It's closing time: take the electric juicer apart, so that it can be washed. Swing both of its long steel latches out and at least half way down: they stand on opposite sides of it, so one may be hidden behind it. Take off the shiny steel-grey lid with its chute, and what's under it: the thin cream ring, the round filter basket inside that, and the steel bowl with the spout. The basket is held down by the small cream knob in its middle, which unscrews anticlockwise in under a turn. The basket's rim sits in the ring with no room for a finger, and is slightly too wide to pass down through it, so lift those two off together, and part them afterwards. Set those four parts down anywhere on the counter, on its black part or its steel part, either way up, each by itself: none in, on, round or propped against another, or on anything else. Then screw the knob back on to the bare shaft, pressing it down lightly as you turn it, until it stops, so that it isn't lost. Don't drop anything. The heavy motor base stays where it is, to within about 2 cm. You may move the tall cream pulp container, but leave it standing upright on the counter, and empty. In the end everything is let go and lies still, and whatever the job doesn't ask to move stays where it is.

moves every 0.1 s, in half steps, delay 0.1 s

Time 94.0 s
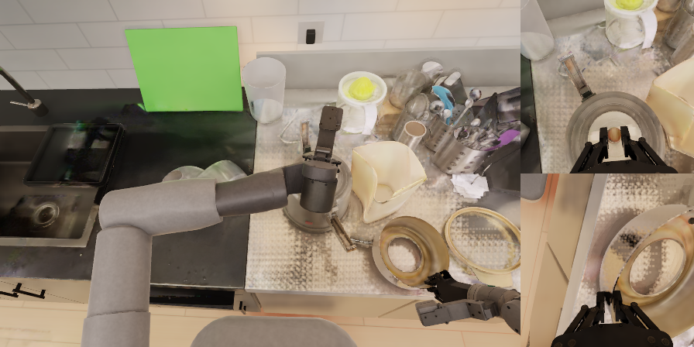C559 R591717289474590535474458587011e623615199 L526667357518571568597500474016e436618299

L502512498
L502508498
L502504500
hold
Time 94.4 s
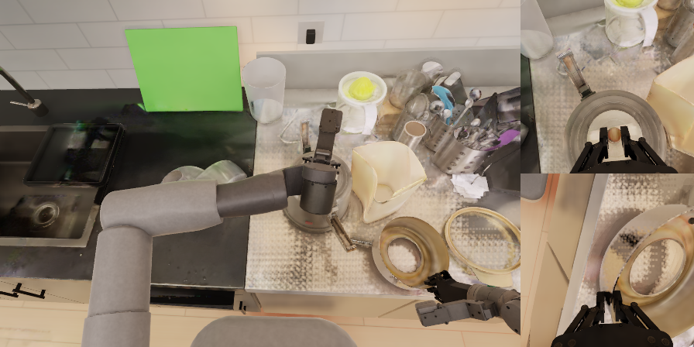C559 R591717289474590535474458587011e623615199 L526669357518571568597500474016e436619299

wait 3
R500502500 L500504500
R500506500 L500508500
R500508500 L500510498
R500508500 L500510498
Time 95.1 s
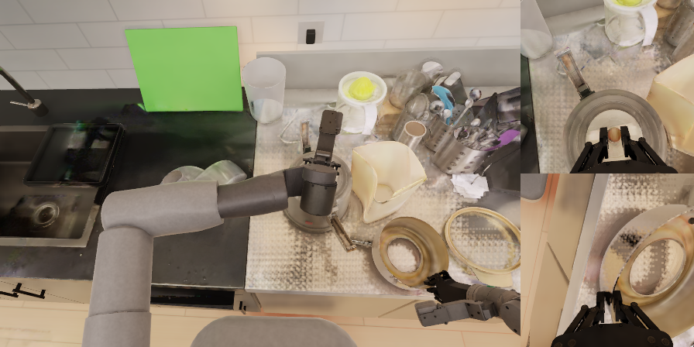C559 R591718289474590535474458587011e623615199 L526670357518571568596500474016e437620299

R502506498 L502512498
R501504496 L500512498
R501502496 L500508498
R502502498
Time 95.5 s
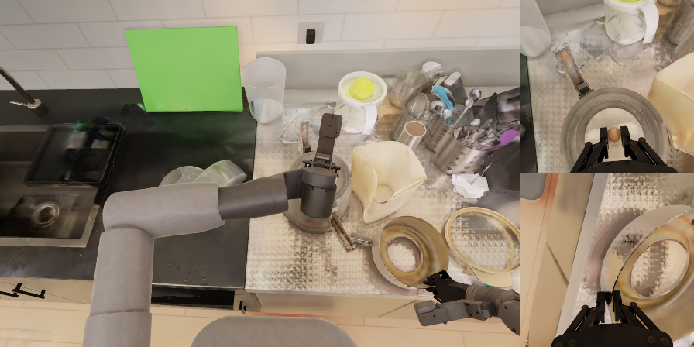C559 R591718289474590536474458587010e623615200 L527672356518571568596500474016e437621299

R502502498
R502502498
R502502498
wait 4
R500500500500500500520 L500506500
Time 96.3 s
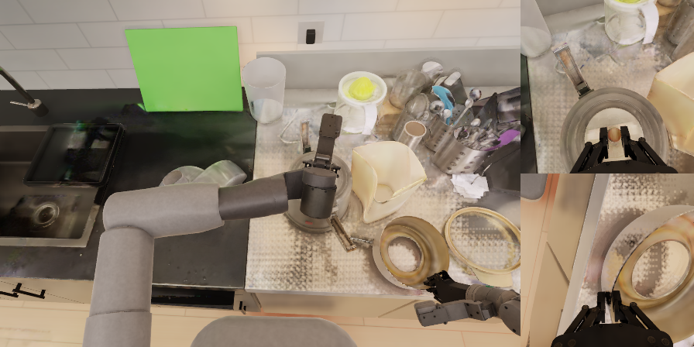C559 R591718289474590535474458587009e623615200 L527672356518571568596500474016e437621299

R500500500500500500520 L500510502
R500500498500500500516 L502510502500514500490
L502510500500530500490
L500510498498538500490
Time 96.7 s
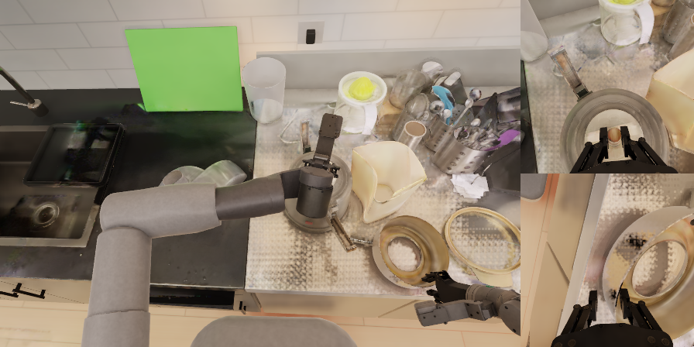C559 R591718289474590535474458587028e623615199 L527672357523570567594501467016e434621299

L499508496498538500490
R501490496 L499508496498538500490
R505480493 L500508498498538500490
R511464491 L500508498498536500490
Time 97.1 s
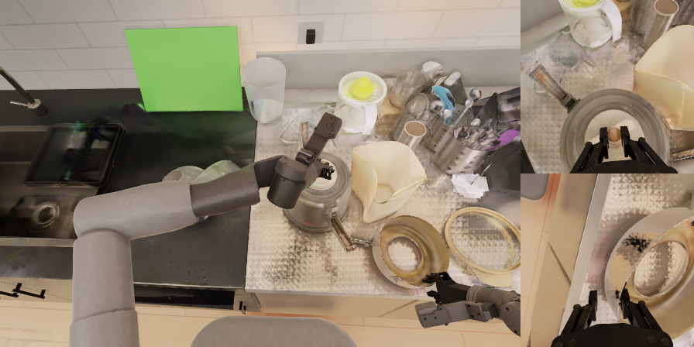C559 R591718288474590535474459587028e623615199 L527672357539570559583500445016e425620297

R513452488 L500508498498536502490e475508493
R513448488 L500508498498536502490e479510495
R511454491 L498508498496532501490
R508468497 L498508498498520500490
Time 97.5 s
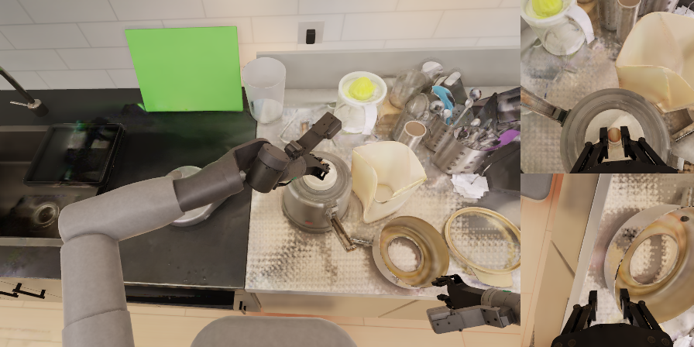C559 R593710285474590534474459587028e620613192 L528672356554570546565501424016e420620296

R508474497 L498508500498516500490
R505474495 L498508500498518500490
R506476497 L498508500500516502490
R504480499e495486493 L498508500500512502490
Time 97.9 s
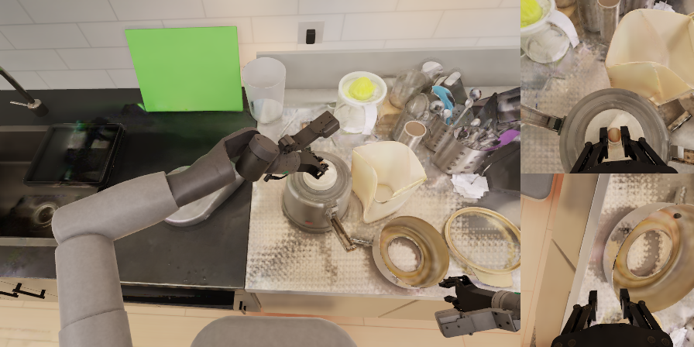C559 R595704283474590535474459587028e618612187 L528672356561570536551500414016e418619295

R504482499e495486495 L498508500500510502490
R503490496 L498506500500506502490
R502496498 L498506500498518502490
L498506498498534502490
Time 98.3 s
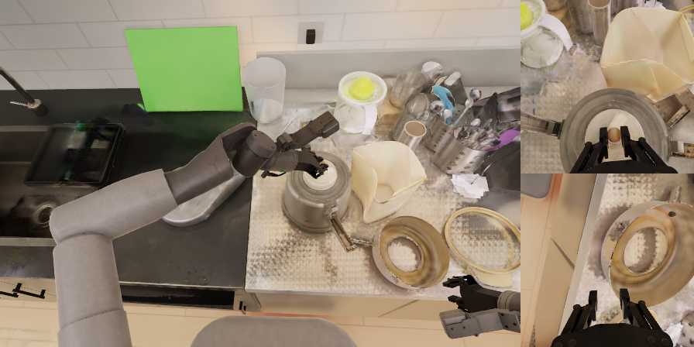C559 R595702282475590535474458587028e617610186 L528672356564570531544500410016e418618295

L498506500500536502490
L498508500500536502490
L498506500500536502490
L498506500500536502490
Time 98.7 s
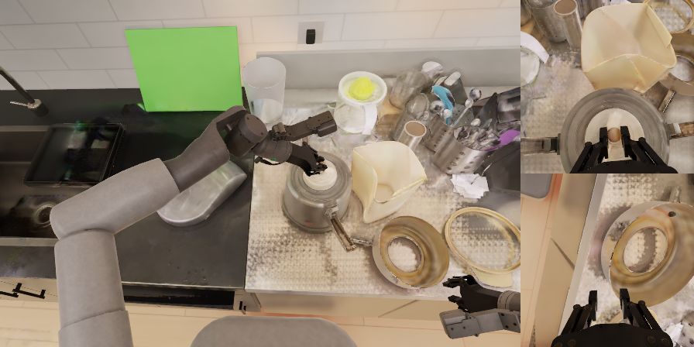C559 R595701282475590535474458587028e617610186 L528672355570570515521500402016e421615296

L498506502501536504490e546508512
L498506502501538504490e554512513
L498506502498536500490
L498508502500536502490
